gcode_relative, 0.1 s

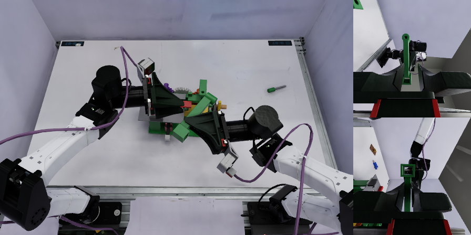R 182 -13 308, -14 99 8, -3 -8 100, 16. L 230 12 328, 13 -99 -8, -4 -8 100, 37. Camera -155 3 955, 48 2 -88, 0 -100 -2

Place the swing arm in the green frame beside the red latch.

T1 G91 G1 X0.0 Y0.0 Z0.0 A-0.1 B0.1 C0.0 S0.0
T2 G91 G1 X-0.2 Y0.0 Z0.5
